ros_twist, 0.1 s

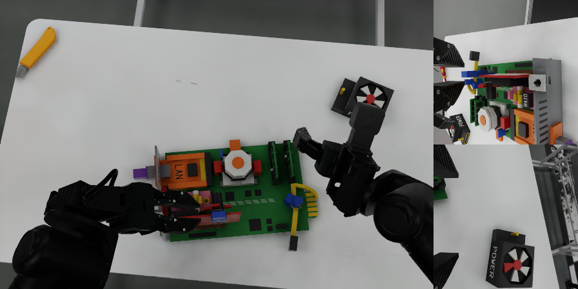R 510 -154 89, 61 9 -79, -10 -98 -18, 98. L 303 105 179, 14 -69 -71, 98 17 2, 20. Camera 128 38 1158, 31 3 -95, 10 -99 0

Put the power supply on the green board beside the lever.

right_twist: {linear: {x: 0.070, y: -0.124, z: -0.027}, angular: {x: -0.38, y: -0.34, z: -0.41}}
right_gripper: {position: 0.098}
left_twist: {linear: {x: 0.000, y: 0.000, z: 0.000}, angular: {x: 0.00, y: 0.00, z: 0.00}}
left_gripper: {position: 0.020}
